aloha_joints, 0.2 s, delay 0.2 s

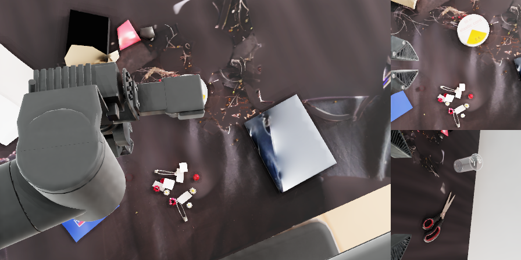R joints 26 -13 -31 -155 -4 72 43, 369 -318 216, 76 25 -59, 30 -95 -2, 108. L joints -57 39 -88 -124 -26 73 -79, 344 106 81, -1 -4 -100, -98 18 0, 17. Camera 162 52 850, 20 -6 -98, -30 -95 0
[-1.000, 0.689, -1.539, -2.173, -0.453, 1.283, -1.380, 0.15, 0.456, -0.221, -0.534, -2.712, -0.067, 1.252, 0.747, 1.00]

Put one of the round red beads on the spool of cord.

[-1.037, 0.641, -1.615, -2.145, -0.507, 1.258, -1.416, 0.15, 0.456, -0.221, -0.534, -2.712, -0.067, 1.252, 0.747, 1.00]
